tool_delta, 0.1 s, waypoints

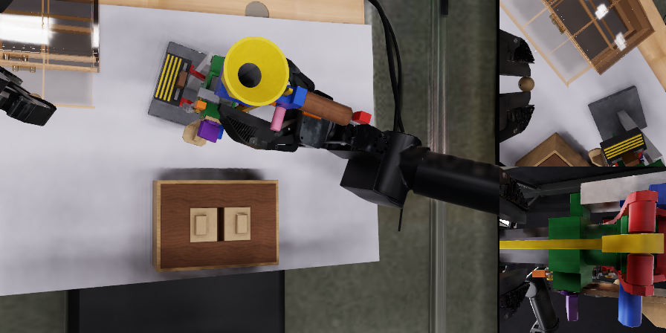R 160 588 131, -93 -26 26, -28 3 -96, 56. L -90 660 112, 38 93 1, 74 -29 -61, 19. Camera 876, 30 95 4, 95 -30 0

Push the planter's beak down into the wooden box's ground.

R500500499500500500496 L500500500500500500494
